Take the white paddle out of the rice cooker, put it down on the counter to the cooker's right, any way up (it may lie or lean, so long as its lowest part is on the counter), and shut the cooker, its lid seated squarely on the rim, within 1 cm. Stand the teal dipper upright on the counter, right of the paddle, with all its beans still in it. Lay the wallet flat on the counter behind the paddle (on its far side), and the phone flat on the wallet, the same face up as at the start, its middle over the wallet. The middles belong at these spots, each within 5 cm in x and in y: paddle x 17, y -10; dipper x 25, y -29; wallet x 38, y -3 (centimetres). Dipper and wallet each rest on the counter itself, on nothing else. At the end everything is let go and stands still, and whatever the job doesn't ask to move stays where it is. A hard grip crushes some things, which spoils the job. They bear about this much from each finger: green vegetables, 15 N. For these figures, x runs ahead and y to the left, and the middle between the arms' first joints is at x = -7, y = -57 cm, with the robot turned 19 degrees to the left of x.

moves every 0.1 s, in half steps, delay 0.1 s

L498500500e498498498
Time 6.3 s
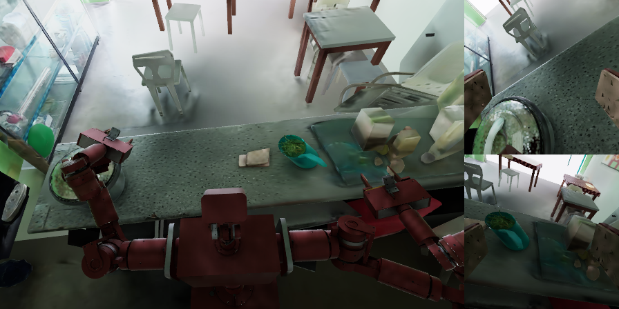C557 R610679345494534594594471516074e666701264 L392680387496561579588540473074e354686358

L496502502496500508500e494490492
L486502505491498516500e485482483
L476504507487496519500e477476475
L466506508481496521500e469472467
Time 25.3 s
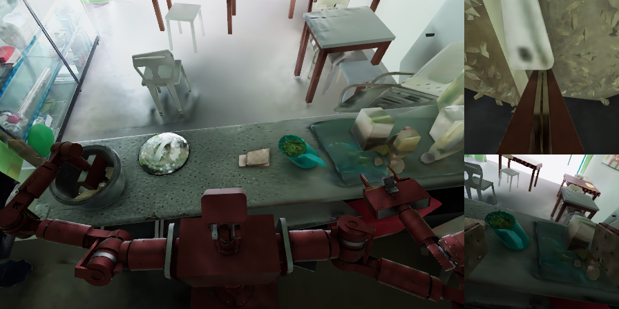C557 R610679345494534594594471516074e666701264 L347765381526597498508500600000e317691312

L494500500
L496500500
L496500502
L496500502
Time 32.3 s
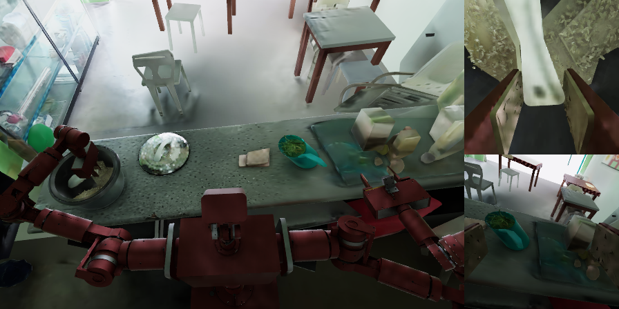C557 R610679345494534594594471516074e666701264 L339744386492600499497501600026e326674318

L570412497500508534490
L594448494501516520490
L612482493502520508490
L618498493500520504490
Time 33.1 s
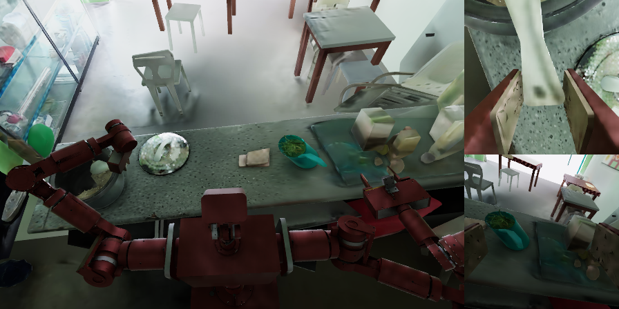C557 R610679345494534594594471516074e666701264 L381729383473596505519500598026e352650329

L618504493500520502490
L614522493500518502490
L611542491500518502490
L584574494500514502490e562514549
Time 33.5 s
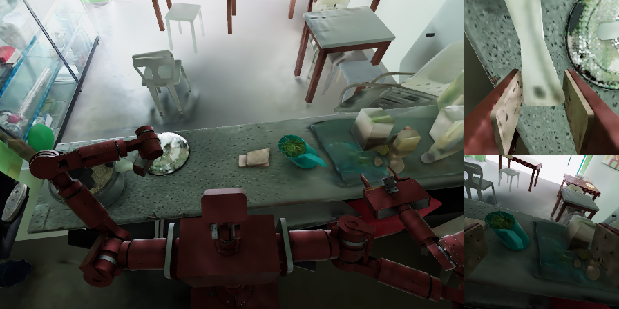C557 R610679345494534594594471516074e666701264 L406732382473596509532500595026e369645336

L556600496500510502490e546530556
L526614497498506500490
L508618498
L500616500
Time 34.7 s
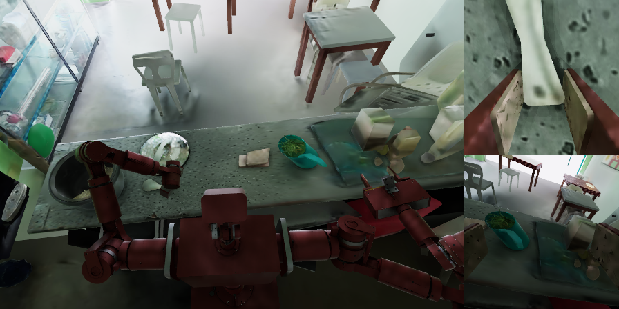C557 R610679345494534594594471516074e666701264 L416780380474596510538501592026e386662358

hold
hold
L502500502502500500530
L502500502502500500530
L500500500500500500518
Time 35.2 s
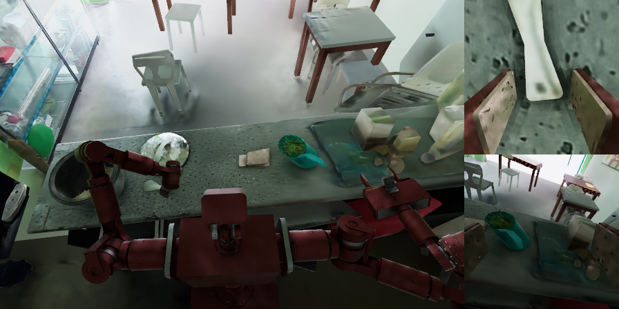C557 R610679345494534594594471516074e666701264 L416780381474596510538500593046e386661358

hold
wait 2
L500472500
L500442500
L493424522500516500500
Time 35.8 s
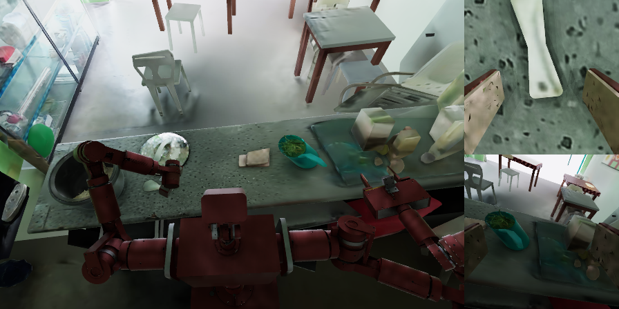C557 R610679345494534594594471516074e666701264 L416777381473596510538501593055e385660356

L486416541500532498500
L479422565500548496500
L474430581498560496500
L472446585498562496500
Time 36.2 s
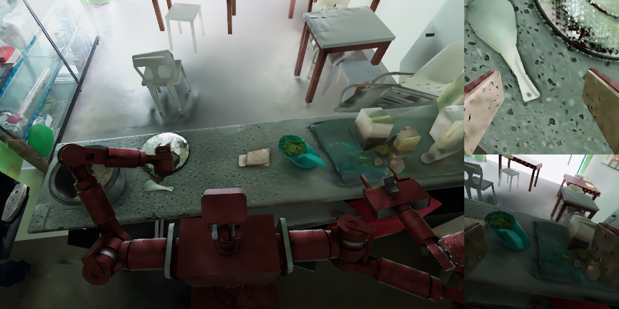C557 R610679345494534594594471516074e666701264 L413760391479596517564501577055e374656350

L472458585498564496500
L472474585500564498500
L472486583500562500500
L472492581498564500500
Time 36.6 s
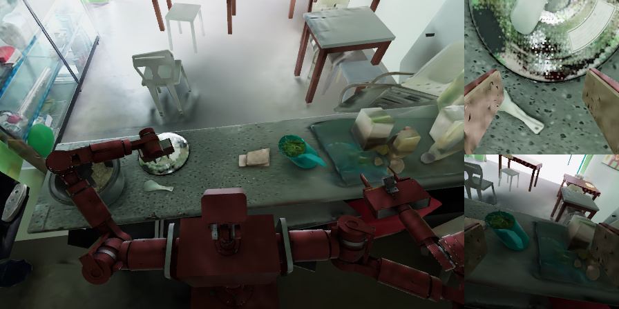C557 R610679345494534594594471516074e666701264 L407752410490597524593500536055e361663349

L472494581498564498500e471554517
L472494581498564498500
L472494579498562500500
L479496561498548500500
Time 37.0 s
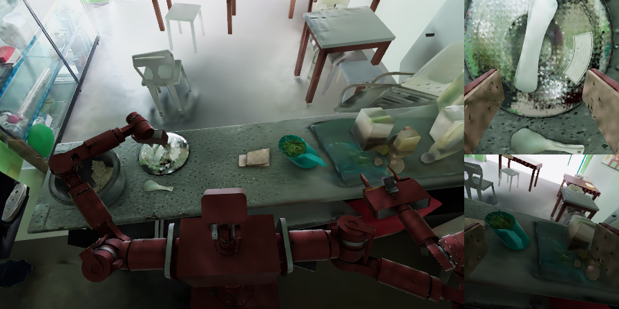C557 R610679345494534594594471516074e666701264 L401749428503597525599501486055e356672353

L486498543498534498500
L495500522498516500500
L500502504
hold
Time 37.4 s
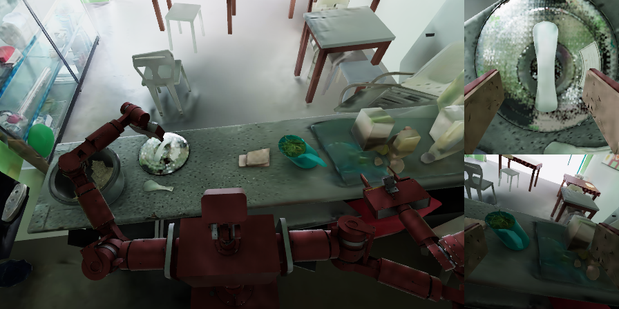C557 R610679345494534594594471516074e666701264 L398749436508597523594501465055e358677357

hold
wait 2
L502524500490500504505
L502546500480500507505
L504564498474500509500
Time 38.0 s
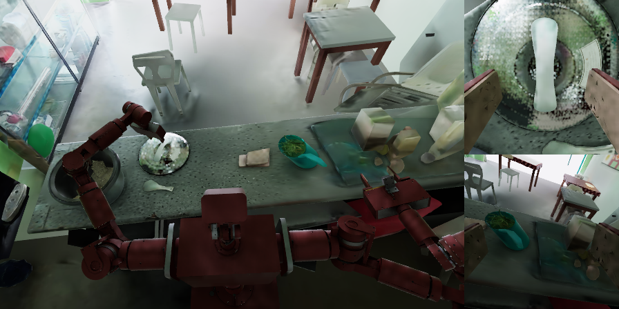C557 R610679345494534594594471516074e666701264 L398752436506598518594500466059e362679359

L504574498472500509500
L504566498480500505500
L504554496488500503500
L502544498
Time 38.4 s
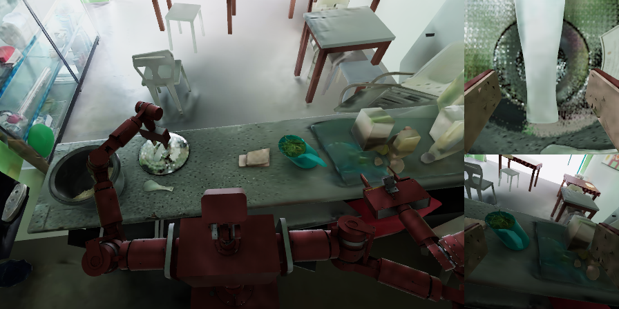C557 R610679345494534594594471516074e666701264 L399766436501600502594499466059e375688367

L502542500
L500524500
L500506500
hold
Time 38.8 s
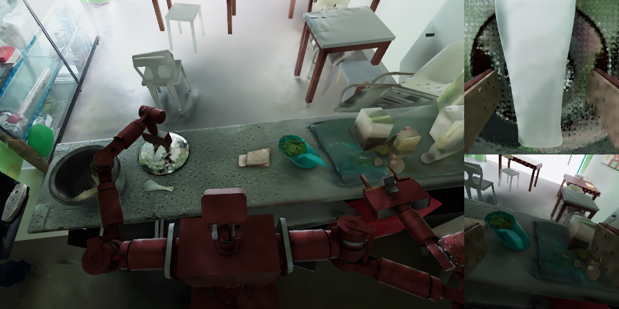C557 R610679345494534594594471516074e666701264 L399772435501600500594499466059e376692368

hold
L500500500500500500460
L500500500500500500460
L500500500500500500465
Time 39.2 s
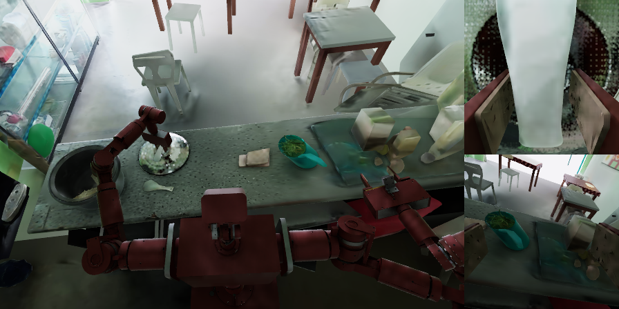C557 R610679345494534594594471516074e666701264 L399772435501600500594499466030e376692368

L500500500500500500476
L500500500500500500477
L500500500500500500477
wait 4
L500474500
L500446500
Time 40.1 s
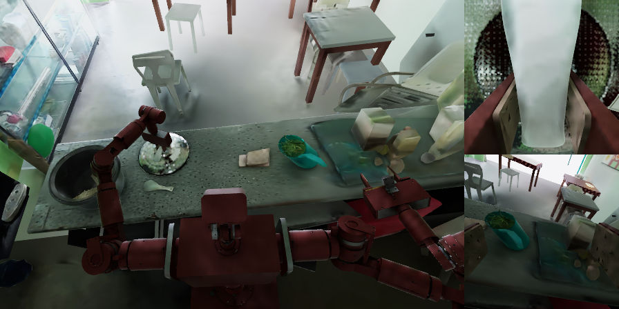C557 R610679345494534594594471516074e666701264 L399771435501600500594499466024e376691368

L500412500
L500390500
L498378500
L494380496
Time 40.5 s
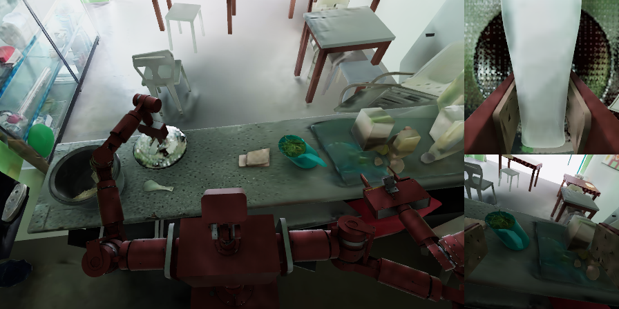C557 R610679345494534594594471516074e666701264 L398752435500600500594500466024e379683367

L479384483
L463390472
L440410459
L424428449
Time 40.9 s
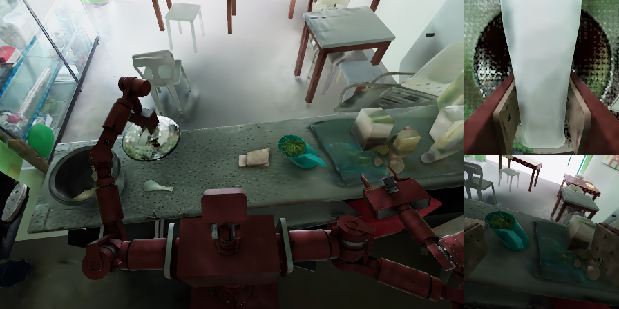C557 R610679345494534594594471516074e666701264 L392729431501600500594499465024e380674363

L409452440
L403472436
L399484431
L401492432
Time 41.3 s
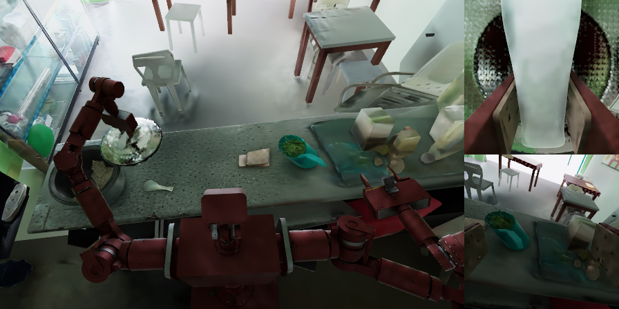C557 R610679345494534594594471516074e666701264 L374721418500600500594499465024e360667351

L401494432
L399494433
L399494433
L401496432
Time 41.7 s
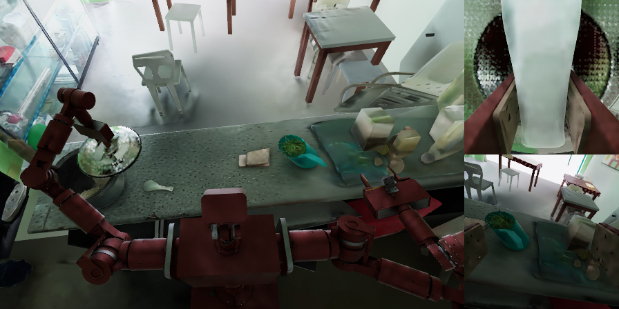C557 R610679345494534594594471516074e666701264 L353720403501600500594499466024e341669337

L401496432
L401496432
L422508445
L442520459
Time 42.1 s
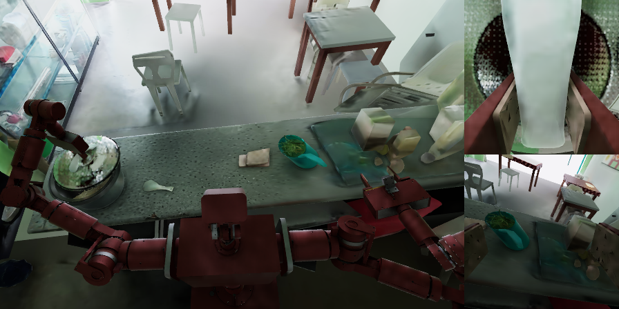C557 R610679345494534594594471516074e666701264 L332719389500600500594499466024e329675325

L467532477
L486540491
L496526498
L498508498
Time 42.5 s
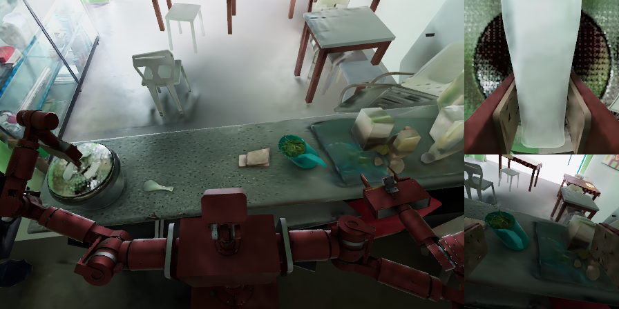C557 R610679345494534594594471516074e666701264 L326726384501600500594499465024e324680320

hold
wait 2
L500510502
L500518502
L500522500
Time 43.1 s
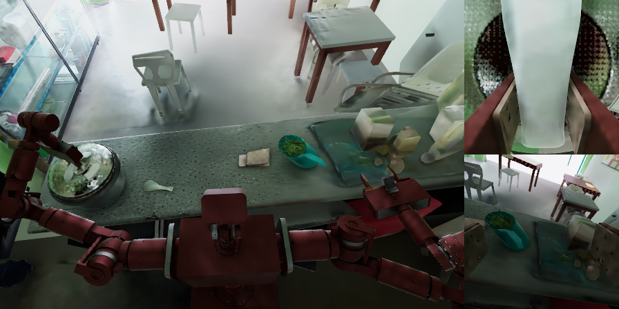C557 R610679345494534594594471516074e666701264 L326727385501600500594499465024e323681319

L500524500
L500514500
hold
hold
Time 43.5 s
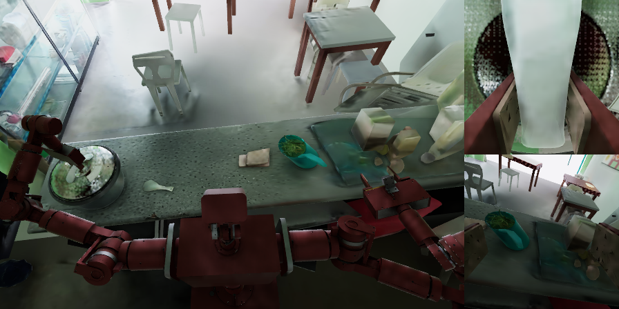C557 R610679345494534594594471516074e666701264 L326731384501600500594499466024e322683318

hold
L500500500500502500537
L500500500500502500537
L500500500500500500522
hold
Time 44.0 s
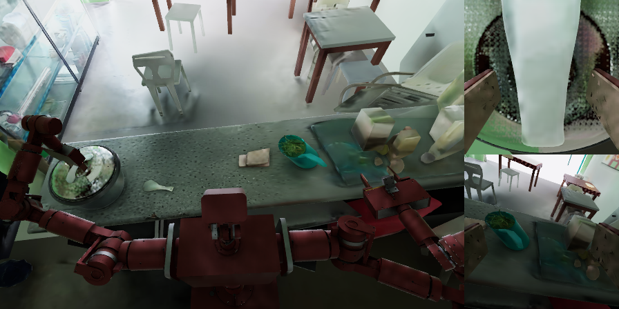C557 R610679345494534594594471516074e666701264 L326731384501600500594499466060e322683319

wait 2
L500474500
L500450500
L498424498514500495500
L496408496528500491500
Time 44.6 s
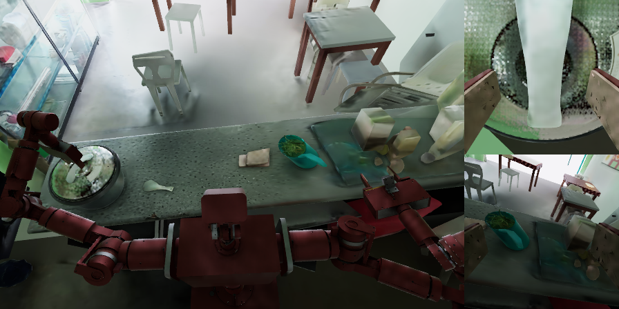C557 R610679345494534594594471516074e666701264 L326724385501600502594500466060e323680318

L496422496531500489500
L496440496529500489500
L498470496516500495500
L500492498
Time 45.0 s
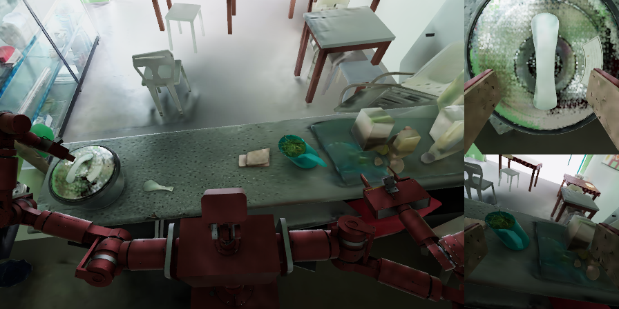C557 R610679345494534594594471516074e666701264 L325709384508597521594500465060e321680312

hold
hold
hold
R483512517494494496490 L526504507502500498460
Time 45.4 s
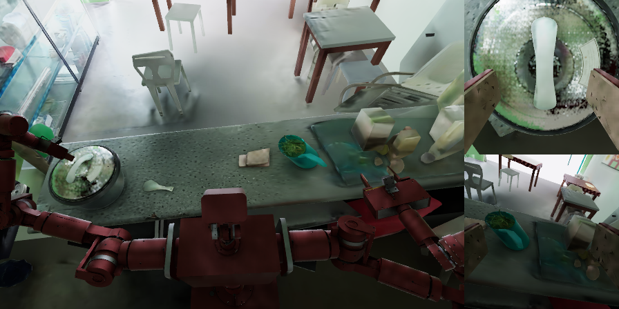C557 R610679345494534594594471516074e666700264 L325708384508597523594500465060e321680311

R466524537490488494490 L551508514504498496460
R454534550486486491500 L587512522504496494465
R447538556482484489500 L613514529504496494476
R447540558480482489500 L625518532506498494500
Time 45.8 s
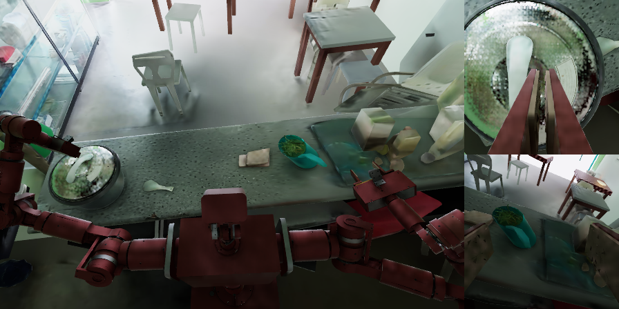C557 R603684353488542590591469527066e665694266 L339710387510596526595498468001e321680312

R447540560482482489500 L627520532506496492500
R447540560482482489500 L627522530506496494500
R445542560480482489500 L629524530506498494500
R445542560480482489500 L627530532506498494500
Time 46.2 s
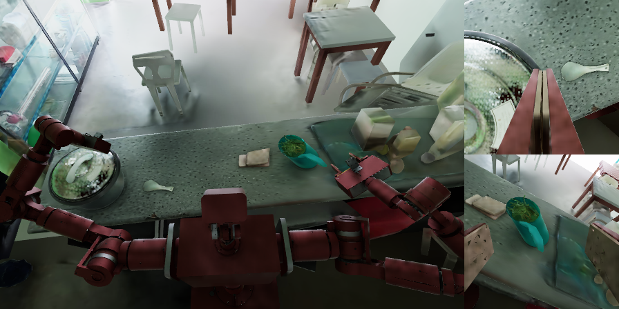C557 R591692365480555581584466543066e662677271 L366714394514594531596495472000e324677317

R447542558482482489500 L625532532504496494500
R447542558482484489500 L625538530504496494500
R445542558481484487500e452414578 L625540530506498496500
R445542558481482487500 L623544529506498496500
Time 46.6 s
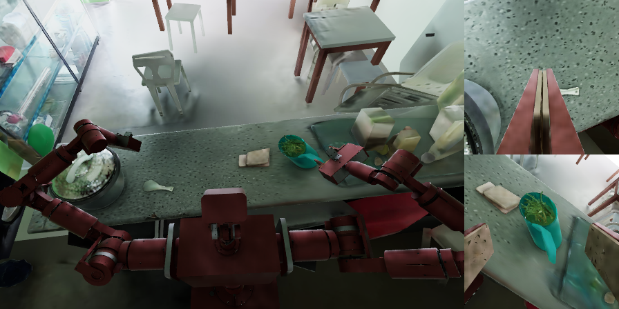C557 R580701378475566571574466558066e654659284 L393721401518592535596491475000e332672327

R445542558482482489500 L623548529504498496500
R445542558482482489500 L623548529504498496500
R447542558482482489500 L621548529504498496500
R447542558480482489500 L621550529504498496500
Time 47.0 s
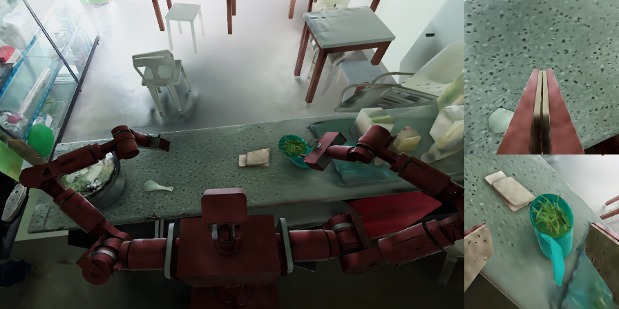C557 R569708390473577558562468571066e644647304 L419730408520590540597488477000e345667340

R445542558480482489500 L623550529504498496500
R445548556482482489500 L623550529506498496500e595510566
R448552552482482489500 L621550527506498496500e599518562
R452556550482484489500 L623552527504498496500
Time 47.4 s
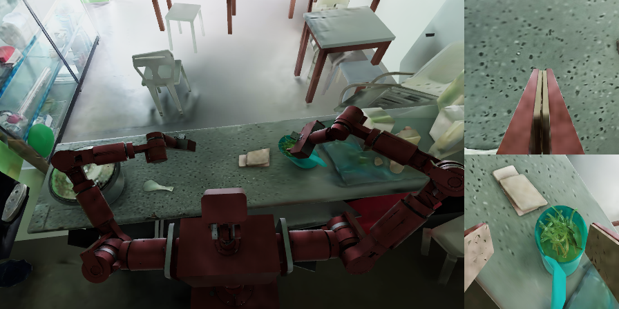C557 R557717403472585544549473583066e633645327 L445741414522587543597486479000e365667353

R454558548482484489500 L623550529504498496500
R456564544482484489500 L623550527504498498500
R456568542482484489500 L623550527504498496500
R460572538482484489500 L623552527504498496500
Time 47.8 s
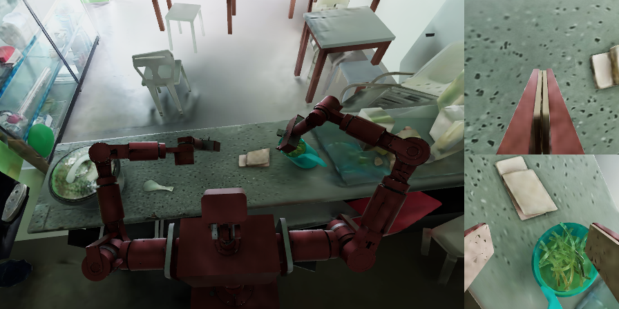C557 R548729413474592530537480591066e621649346 L471750421524585547597483481000e389671363

R464576534482484491500 L623552525504498498500
R469580531484484491500 L617550523
R471580529486484491500 L613548523
R477568521488488491500 L583536516
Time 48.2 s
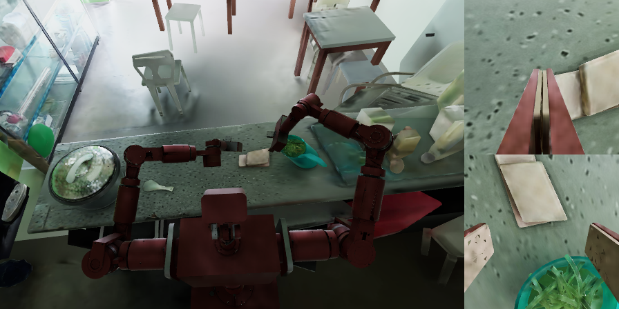C557 R541744421478596517524489596066e609659362 L496760428524583550597482483000e413680366

R481556515490492494500 L556526506e552548498
R490530508494496498500 L526514505e522530501
R496510500 L508508498
hold
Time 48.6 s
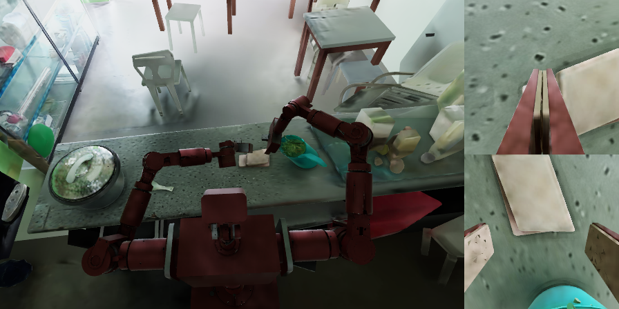C557 R538754423481598510519493598066e602667369 L506765429524584549597482482000e425689365

hold
hold
R508518500497500486465 L498508502
R516536501491500474465 L498516504
R522552497488500463488 L498520504
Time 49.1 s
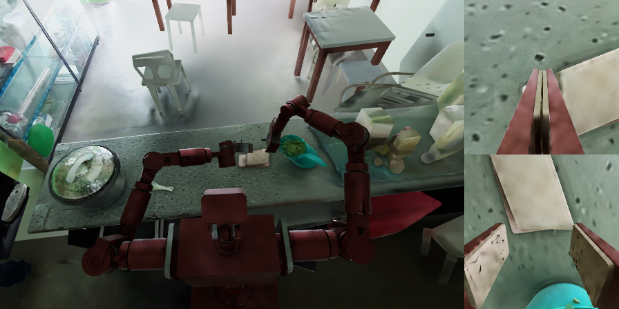C557 R538756423487599508519494598039e597668370 L506766430524584549597482482000e424689365

R526562497486500455500 L498520502500502498500
R524566497484500453500 L496518502
R524564497484500455500 L496518504
R516554497489500469500 L498524504e496526508
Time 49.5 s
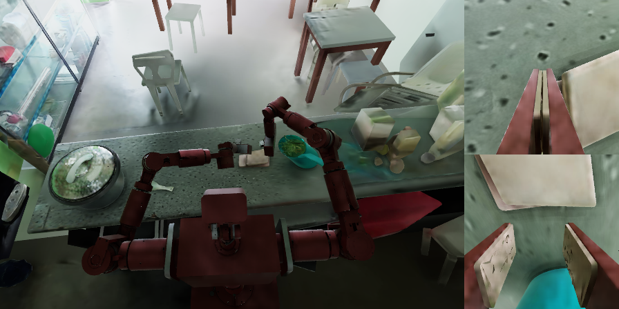C557 R544768424519598498518499598033e579677375 L505770430525583549597482481000e423692366

R506544496495500484500 L498528502e496530508
R504534498498500492500 L498532500
R500532498 L500530500
R500518500 L500518500
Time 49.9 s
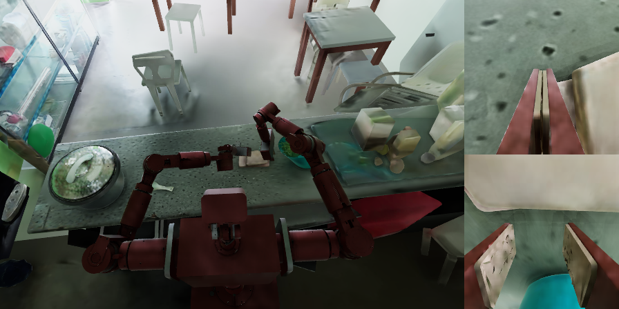C557 R546777423530595494518501598032e569687376 L505776431525584549597482481000e423696367

R500504500 L500506500
hold
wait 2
R492502502501500512500 L508500498
R484504503503500524500 L518502497
